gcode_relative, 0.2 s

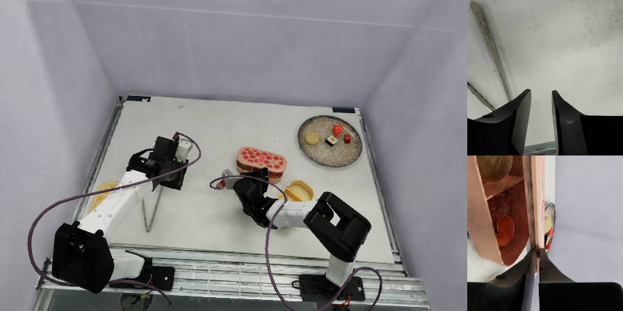R 365 -78 100, 95 -5 -31, 31 -6 95, 4. L 291 224 121, 48 -13 -87, -26 -96 0, 25. Camera -123 32 950, 54 0 -84, 5 -100 3

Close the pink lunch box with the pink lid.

T1 G91 G1 X0.4 Y0.0 Z-6.1 A0.0 B-0.1 C0.0 S0.0
T2 G91 G1 X0.0 Y0.0 Z0.0 A0.0 B0.0 C0.0 S25.7
